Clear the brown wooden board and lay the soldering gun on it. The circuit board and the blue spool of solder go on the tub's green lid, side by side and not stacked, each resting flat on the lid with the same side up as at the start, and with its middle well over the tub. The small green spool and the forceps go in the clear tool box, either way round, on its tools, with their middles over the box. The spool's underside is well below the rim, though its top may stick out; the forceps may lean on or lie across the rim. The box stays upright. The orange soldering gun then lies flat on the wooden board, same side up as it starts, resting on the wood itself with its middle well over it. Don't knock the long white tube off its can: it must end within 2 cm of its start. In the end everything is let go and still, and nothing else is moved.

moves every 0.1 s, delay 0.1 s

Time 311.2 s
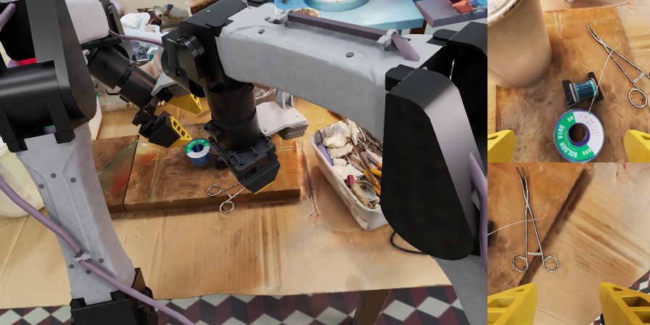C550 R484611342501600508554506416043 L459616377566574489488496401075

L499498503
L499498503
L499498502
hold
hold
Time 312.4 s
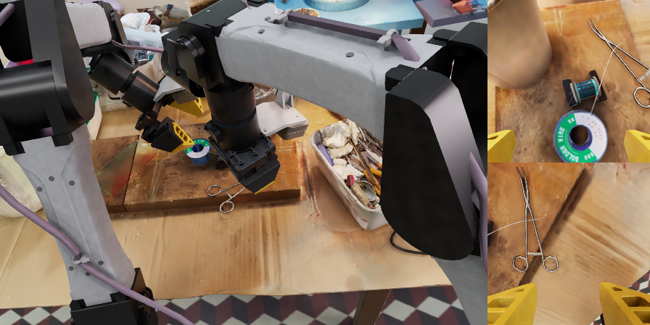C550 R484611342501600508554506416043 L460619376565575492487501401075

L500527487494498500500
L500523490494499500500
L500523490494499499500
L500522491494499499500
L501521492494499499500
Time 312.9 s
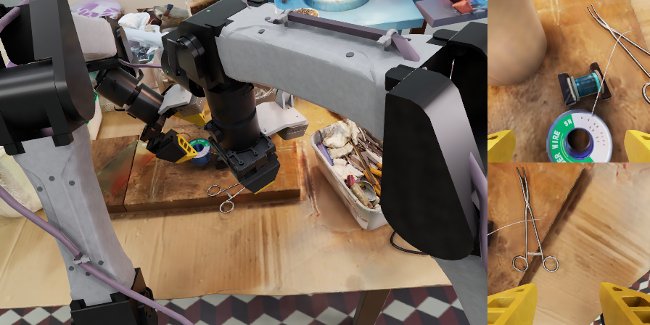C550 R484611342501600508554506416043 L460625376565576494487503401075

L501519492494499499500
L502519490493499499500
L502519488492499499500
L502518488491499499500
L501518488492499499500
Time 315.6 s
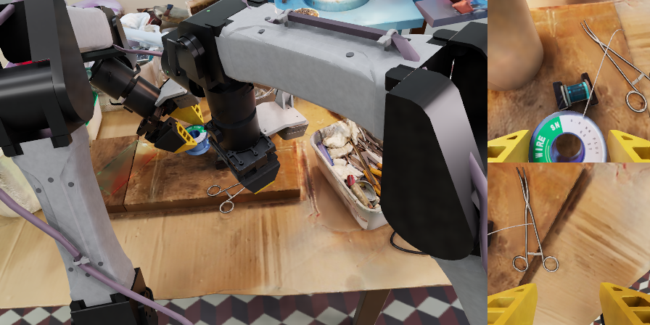C550 R484611342501600508554506416043 L460619374566575491488498401052

hold
hold
L492497504497495504490
L484493507494489507490
L480491507491483510490
L477493505488480511490
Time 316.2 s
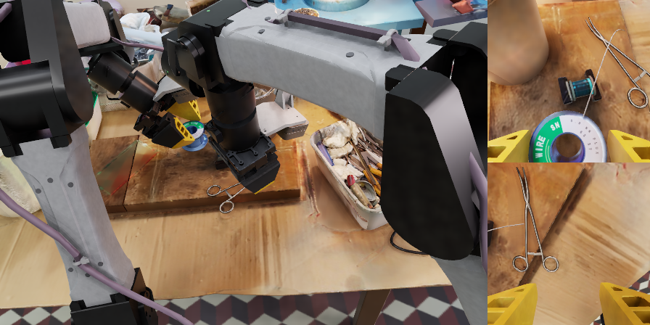C550 R484611342501600508554506416043 L458617376563578493494496400052

L477492504486478512490
L477492504486477512490
L476493504486476513490
L476493503487475513490
L475493504488474513490
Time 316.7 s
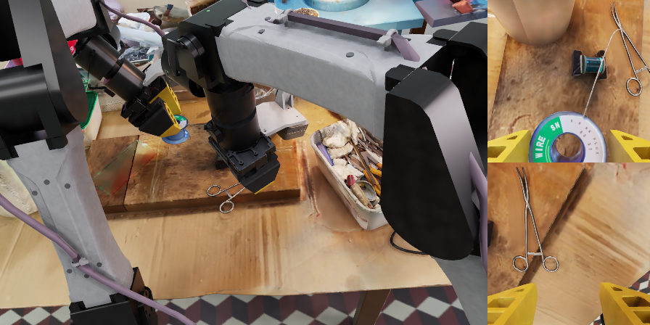C550 R484611342501600508554506416043 L450614378552585495521482404052

L475492503488474512490
L475492503489474512490
L476492503490474513490
R502504513500501500491 L476493503491473513490
R504508524500501500491 L476492503491473513490
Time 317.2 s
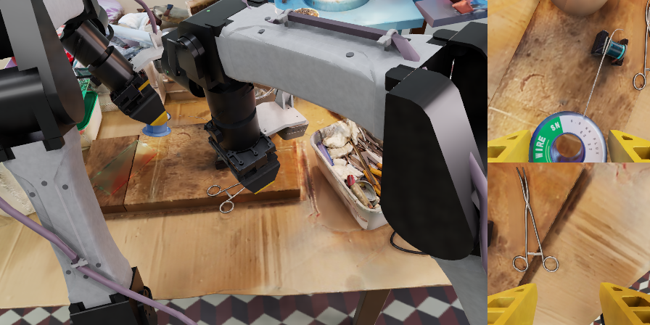C550 R484611342501600508554506416039 L443610380540592499550477416052

R502516533500501500495 L475491503492472513490
R503525536 L475492504493472513490
R503531532496499497500 L476493503494472513490
R501531529496498497500 L476492503495472513490
R500533523495498497500 L475491503496472513490
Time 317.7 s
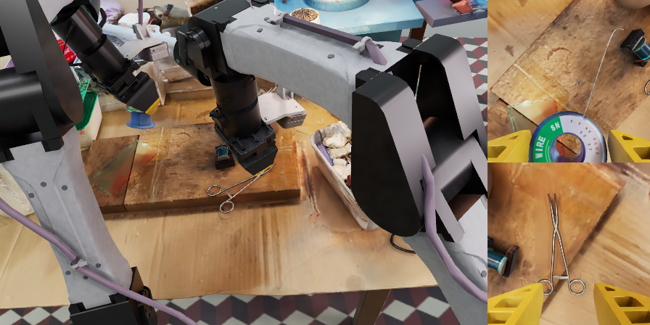C550 R484617354502600508552506415035 L437607382527596502573480435052

R500534517494498496500 L475491504497472513490
R499535506495498497500 L475491503498472513490
R497537498496497498500 L475491503499472513490
R500531495497498498500 L474490503500471513490
R502526493496498498500 L474489504501471513490
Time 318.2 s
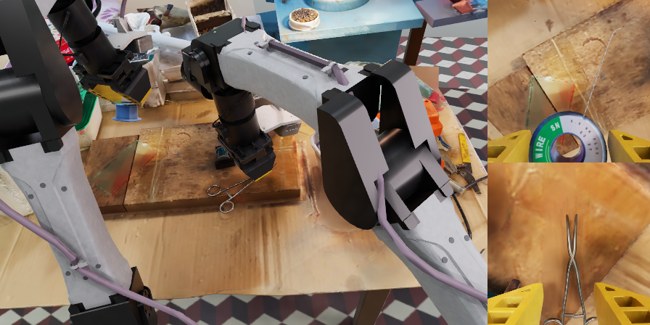C550 R484631358506600503553499415035 L430604383511599505593491463052

R500516498 L473489505502471513490
R499511500499499500500 L473490505503471513490
R499509500 L473490506504471513490
R499509499 L472489507505471513490
R501509497 L472488507507471513490
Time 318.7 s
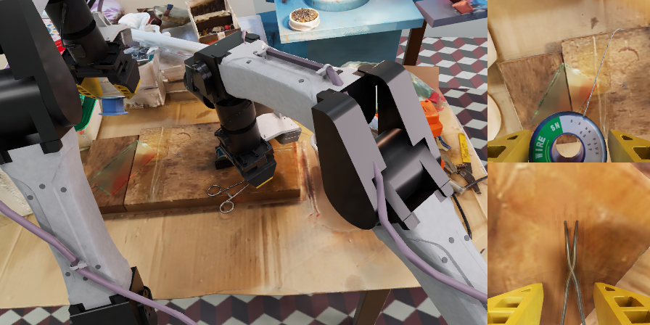C550 R484633359505600504554500416035 L424601385498600508600503490052

R501509497 L471488507507471513490
R501508497 L471489506508471512490
R501508498 L470488506508471512490
R500507498 L470488506509470512490
R500506498 L469487505510470513490
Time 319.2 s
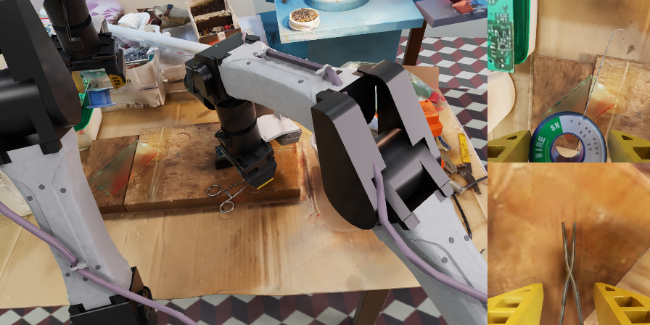C550 R484633359506600503554500416035 L416597388482597513596514525052

R500506498 L468488506510470513490
R500506499 L467487504510470513490
R500505499499500500465 L466488505511470513490
R500503499499500500465 L465490505511471513490
R500501499500500500489 L464493505510471513490
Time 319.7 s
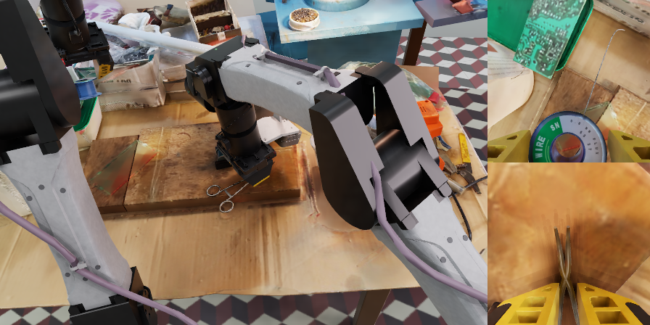C550 R484635359506600503554499416007 L409594390466593516581520555052

R501501499499500500493 L463495505509470513490
R501501498499500500493 L462499506508470514490
R500501499500500500493 L462506507506470514490
L461513507505471514490
R501501498 L461514507506471514490
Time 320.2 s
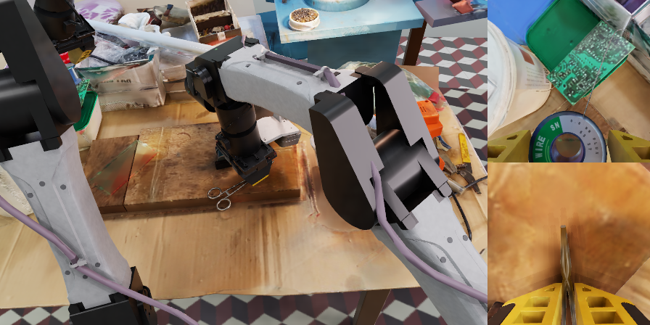C550 R484635359506600503554499416007 L399589393450585516558519579052

R500493500 L460512508507473514490
R500487501 L462510510507475514490
R498484503501500501493 L466510509506479512490
R495480507504500503493 L472513507504483510490
R495477507504500503493 L477515505502487509490
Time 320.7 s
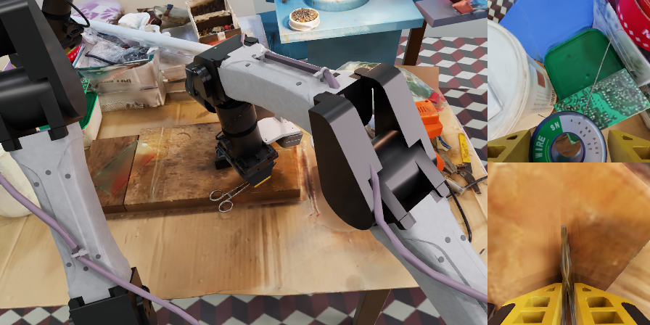C550 R485634357507600500554496416007 L390590397439578510535515593052

R496475506504500503493 L480514506501489508490
R494474508505500503493 L482514506500490508490
R495476507504500503493 L482515505500491507490
R495476508505500503493 L483516503499491507490
R496480507504500503493 L483516504499492506490
